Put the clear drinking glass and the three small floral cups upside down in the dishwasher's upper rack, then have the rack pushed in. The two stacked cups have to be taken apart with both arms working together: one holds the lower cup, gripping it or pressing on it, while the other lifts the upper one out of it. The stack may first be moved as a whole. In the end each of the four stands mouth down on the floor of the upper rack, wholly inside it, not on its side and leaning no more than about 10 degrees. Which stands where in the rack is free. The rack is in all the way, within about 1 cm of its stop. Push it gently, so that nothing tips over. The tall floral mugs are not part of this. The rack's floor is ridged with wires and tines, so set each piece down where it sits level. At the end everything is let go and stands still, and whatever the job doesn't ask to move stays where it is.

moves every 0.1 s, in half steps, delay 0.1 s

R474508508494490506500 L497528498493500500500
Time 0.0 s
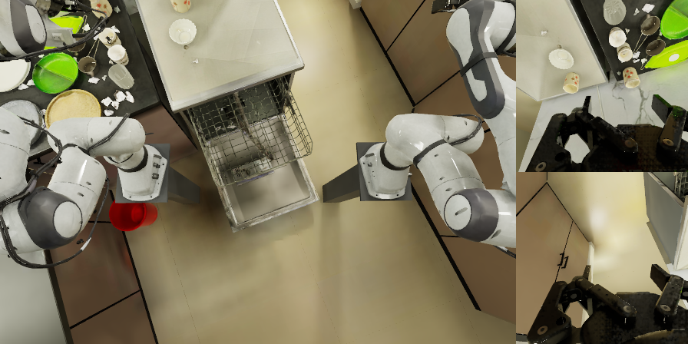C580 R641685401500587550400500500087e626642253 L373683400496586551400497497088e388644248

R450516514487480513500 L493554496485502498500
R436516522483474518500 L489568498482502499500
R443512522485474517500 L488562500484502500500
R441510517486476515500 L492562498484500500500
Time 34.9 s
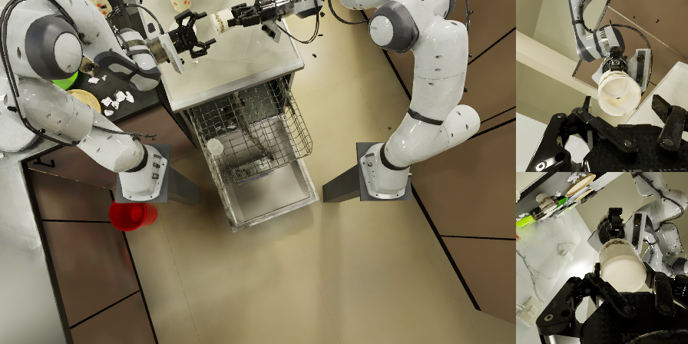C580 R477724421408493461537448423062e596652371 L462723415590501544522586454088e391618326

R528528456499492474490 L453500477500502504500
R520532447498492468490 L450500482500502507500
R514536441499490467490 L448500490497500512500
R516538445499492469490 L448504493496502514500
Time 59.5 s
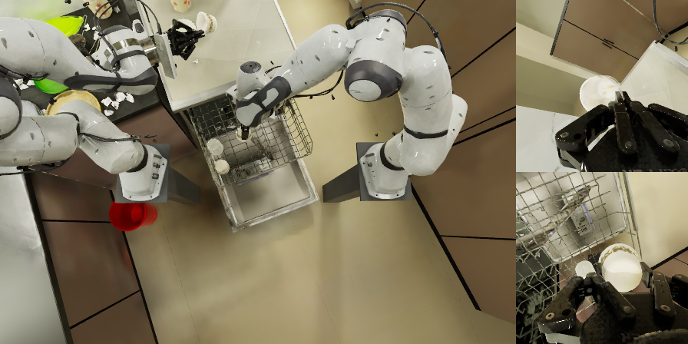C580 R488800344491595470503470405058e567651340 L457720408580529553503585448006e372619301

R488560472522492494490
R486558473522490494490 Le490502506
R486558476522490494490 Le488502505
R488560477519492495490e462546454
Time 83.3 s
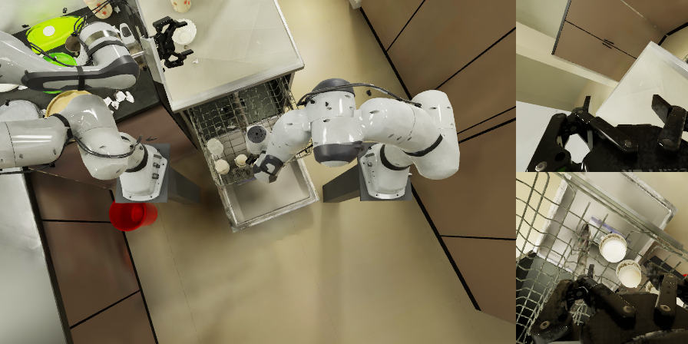C580 R504835329499600501441500419077e550671308 L449717403580529553504585448088e336637303

R545498466513470501460
R560496454517466503460
R556496456515466502460
R552496468515466502460
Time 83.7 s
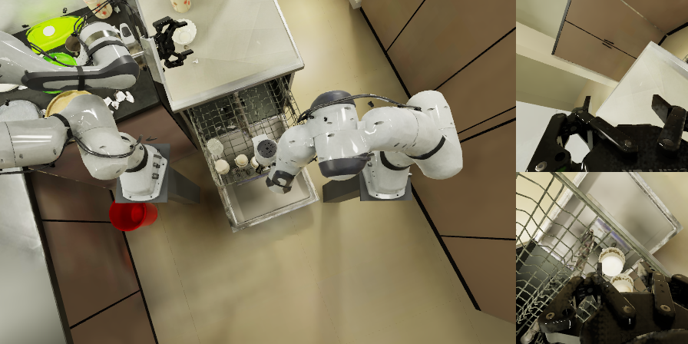C580 R515834320497599511464509407044e552670297 L449717403580529553504585448088e336637303

R550496467515466502460
R554496460515466502461
R552498459515466502469
R542518469514472504478
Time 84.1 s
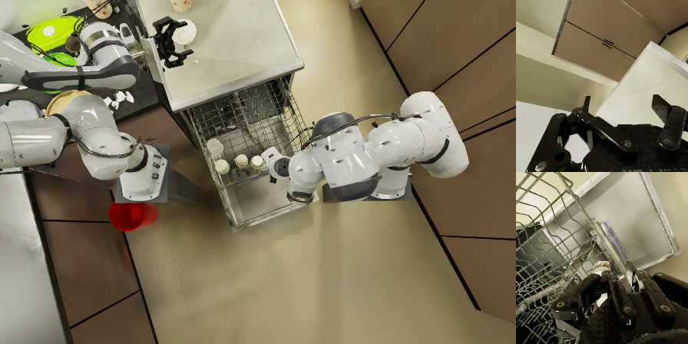C580 R526833312492598520488519403008e555673283 L449717403580529553504585448088e336637303

R535538476512478503487
R515556495506488501500
R496558507
R485536521
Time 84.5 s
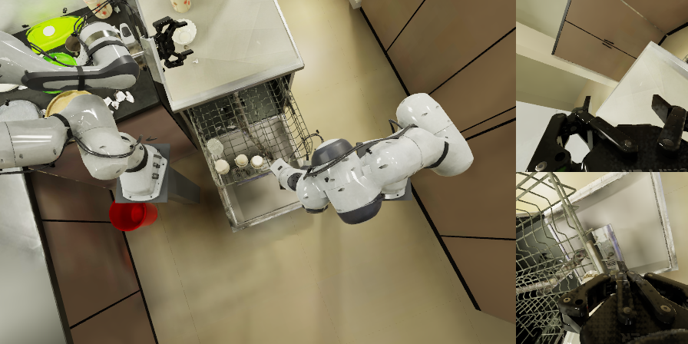C580 R530842311490596524496524403000e556680276 L449717403580529553504585448088e336637303

R486516524
R488500523
R490502522502500501500
R485502533
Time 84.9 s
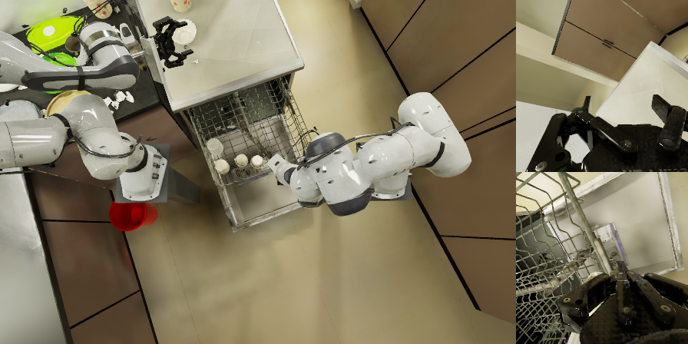C580 R527844316490597524495523403000e553683281 L449717403580529553504585448088e336637303

R483504541505500503500
R479504551507500504500
R476504556509498505500
R477504558509498505500
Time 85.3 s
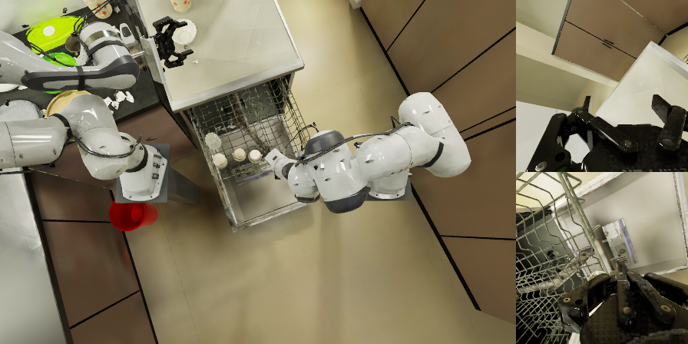C580 R523844326487595529495529404000e552686283 L449717403580529553504585448088e336637303

R476504560507500504500
R476504560507500504500
R475504562508500502500
R476504560510500503500
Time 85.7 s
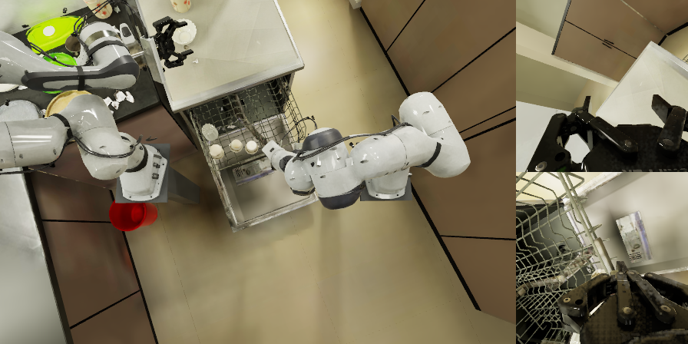C580 R519844339485593534494534406000e551690286 L449717403580529553504585448088e336637303

R477506558509500505500
R476506560509498505500
R475506562507498504500
R477506563508500502500
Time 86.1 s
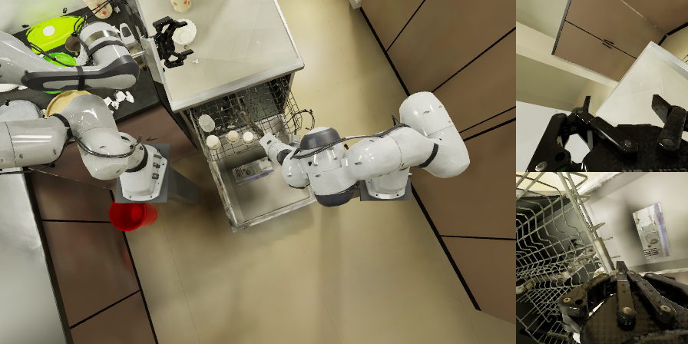C580 R514844351482590540493539408000e550695288 L449717403580529553504585448088e336637303

R476506560508500502500e496528511
R477506558510500503500
R478506557509500505500
R479506559507500504500
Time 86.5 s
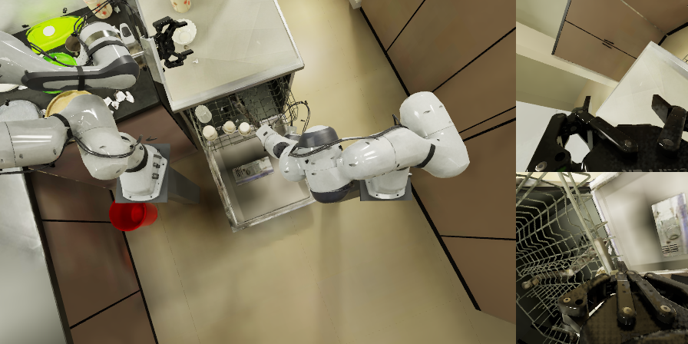C580 R510844361480587545492544411000e549699291 L449717403580529553504585448088e336637303

R478506561507500504500
R477506563508498502500
R478506561510498503500
R479506559507500504500
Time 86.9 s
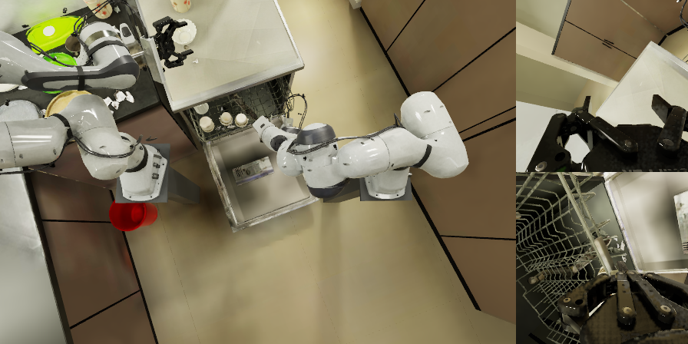C580 R505844375478583551491550414000e548706295 L449717403580529553504585448088e336637303

R479506559507500504500
R478506561507500504500
R478506561510500503500
R488506537
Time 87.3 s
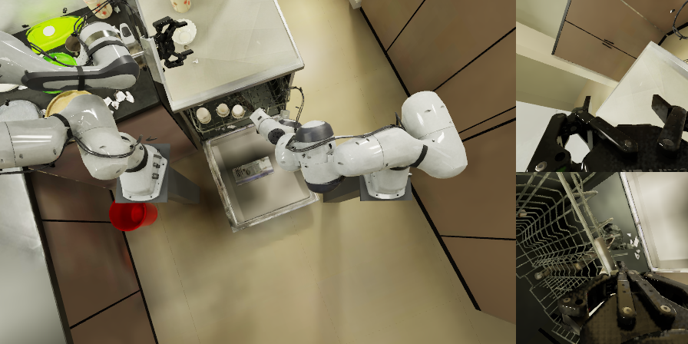C580 R501845387476580555490554417000e548711298 L449717403580529553504585448088e336637303

R491506532503500502500
R489504531503500502500
R486504540
R490504529503500502500
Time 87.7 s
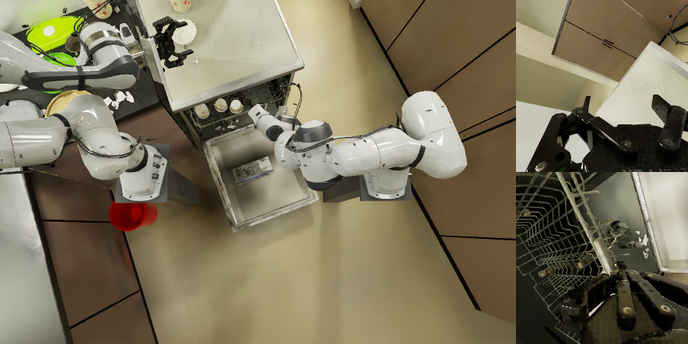C580 R498845393475578557489556418000e548715300 L449717403580529553504585448088e336637303

R493504519
R495504516503500502500
R493504519
R495504520
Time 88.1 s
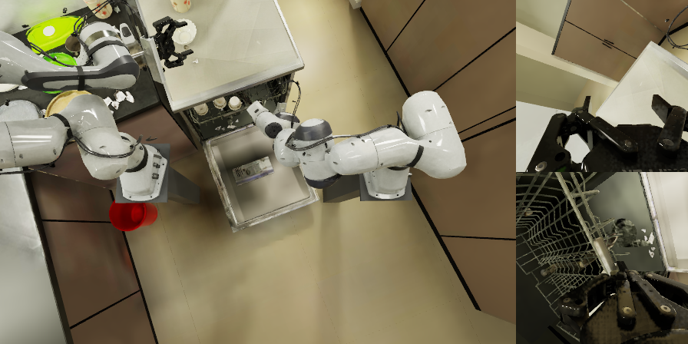C580 R497845395474577559488558419000e549717302 L449717403580529553504585448088e336637303

R495504516503500499500
R494504518
R494504518
R496504514501500503500
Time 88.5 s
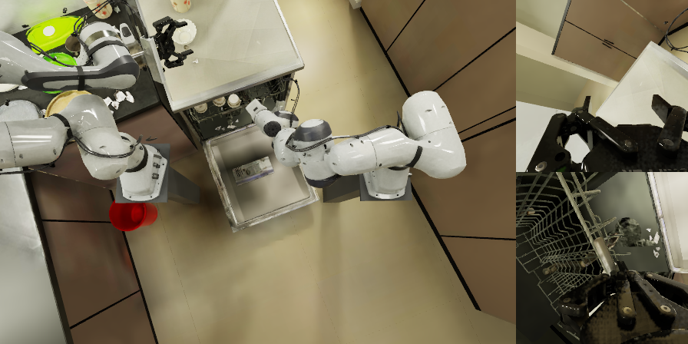C580 R496845398474576560488559420000e549719303 L449717403580529553504585448088e336637303

R499504509
R500504504
R501504503
R501504503
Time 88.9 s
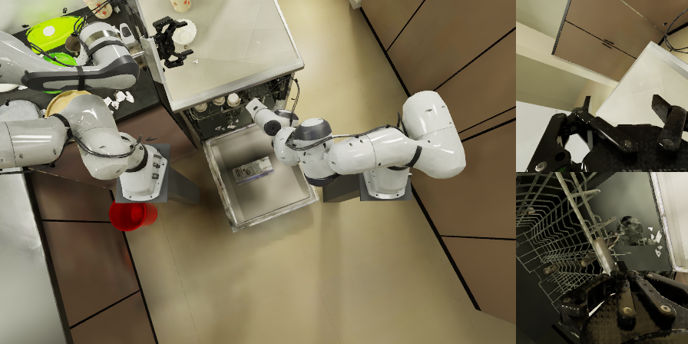C580 R496845399473576560488559420000e549719304 L449717403580529553504585448088e336637303

R501504503
R501504503
hold
hold
R501500503
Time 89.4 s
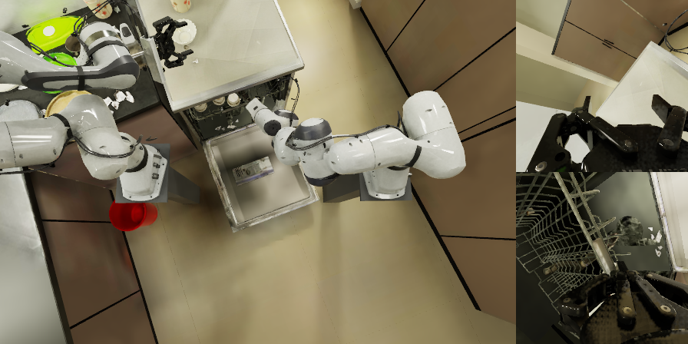C580 R496845399473576560488559420000e549720304 L449717403580529553504585448088e336637303

R499500506
R498500508
R497500510
R498500508
R498500508
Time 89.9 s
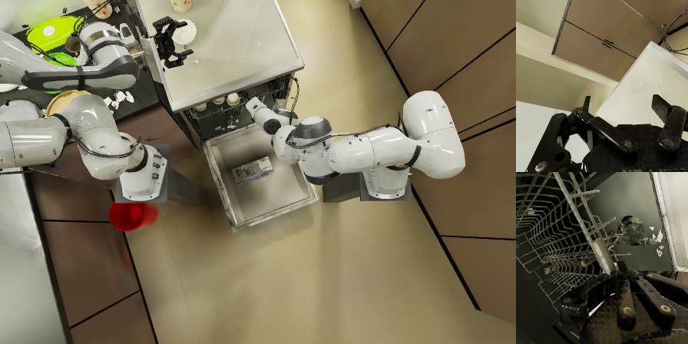C580 R495845401473576560487559420000e549720305 L449717403580529553504585448088e336637303

R498500508
R498500508
R498502508
R498502508503498499500
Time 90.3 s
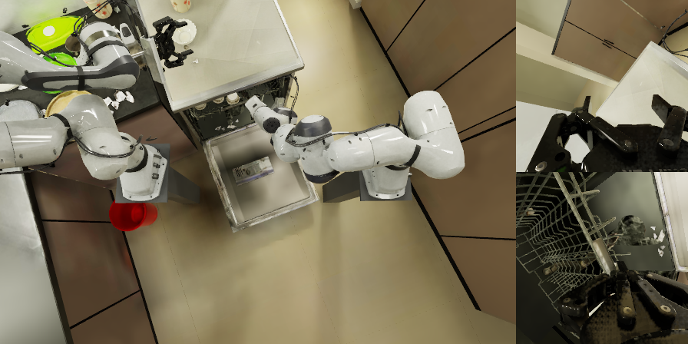C580 R495845402473576560487559420000e549720306 L449717403580529553504585448088e336637303

R496500507
R496500507
R500500500
hold
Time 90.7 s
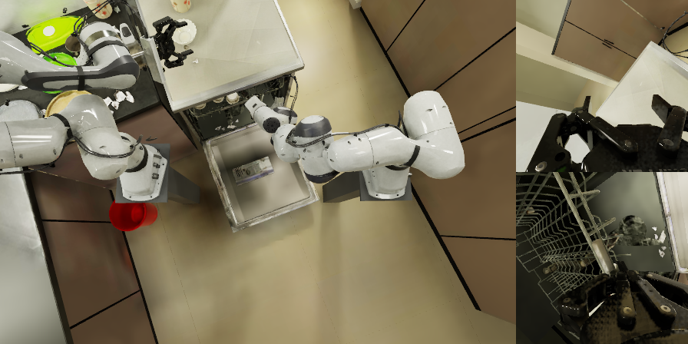C580 R495846403473575560488560420000e549720305 L449717403580529553504585448088e336637303

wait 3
R510478471500500500540
R522458443500500500540
R532448422498500499540
R532450422498500499540
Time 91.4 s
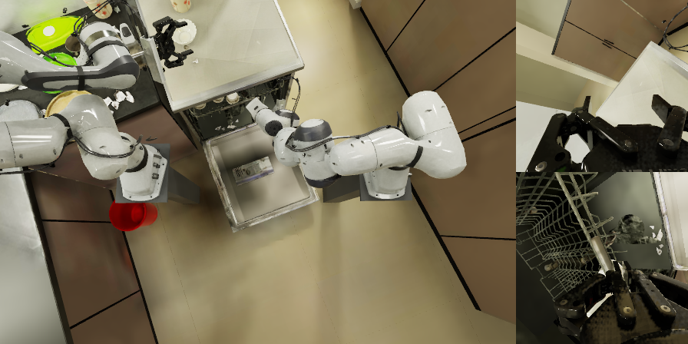C580 R498839394473575560488560421019e549714299 L449717403580529553504585448088e336637303

R531454432498500499540
R531454432500500500540
R521474457501500498540
R511494481499500497540
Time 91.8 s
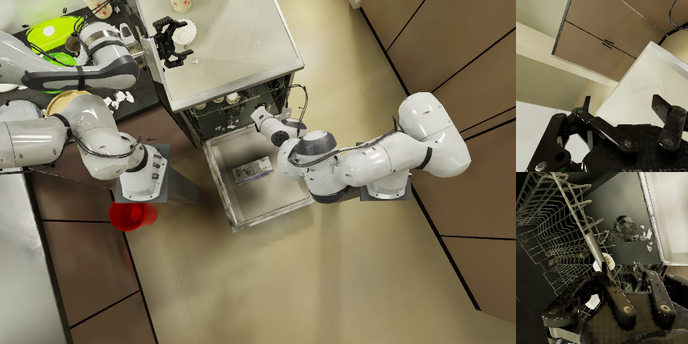C580 R503830381472575561489560421053e550705289 L449717403580529553504585448088e336637303

R502506504498502499534
R498502503497500501526
R500502493498498499518
R503504490498498499509
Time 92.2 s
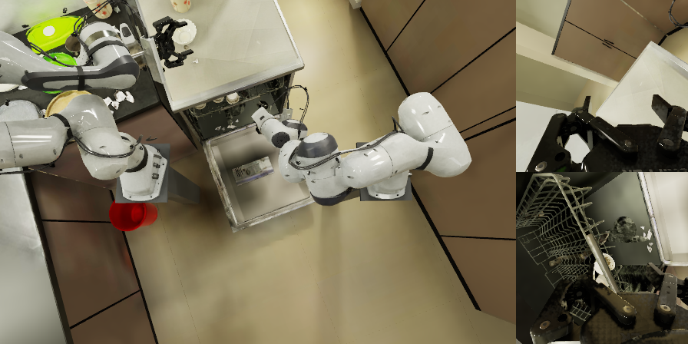C580 R503831382473575560489560421087e550704287 L449717403580529553504585448088e336637303

R502500497
hold
hold
hold
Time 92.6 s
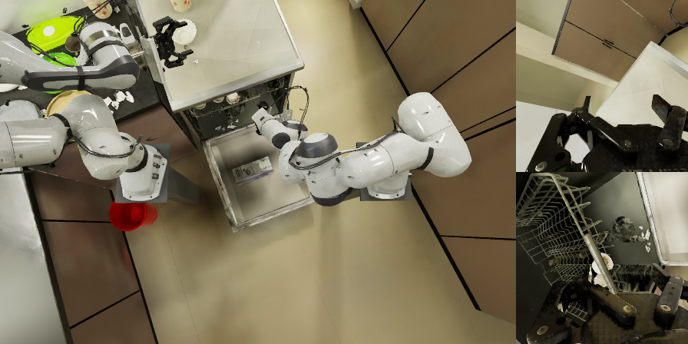C580 R503831382473575560489559420087e550704287 L449717403580529553504585448088e336637303

hold
hold
hold
hold
